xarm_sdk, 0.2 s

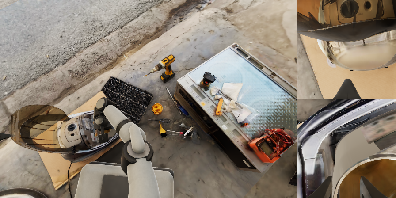R 387 128 162, -13 -7 -99, -27 96 -3, 24. L 282 426 422, 32 -43 -84, -93 -33 -18, 0. Camera 254 -174 935, 38 11 -92, 8 -99 -9
right.set_servo_cartesian([387.1, 127.6, 161.7, -178.0, -8.4, -164.4])
right.set_gripper_position(224)
left.set_servo_cartesian([282.5, 426.2, 422.5, -167.8, -30.6, -76.5])
left.set_gripper_position(0)

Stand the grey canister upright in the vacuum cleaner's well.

right.set_servo_cartesian([395.2, 129.5, 204.2, -177.1, -7.7, -166.2])
right.set_gripper_position(226)
left.set_servo_cartesian([282.5, 426.4, 422.5, -167.8, -30.6, -76.5])
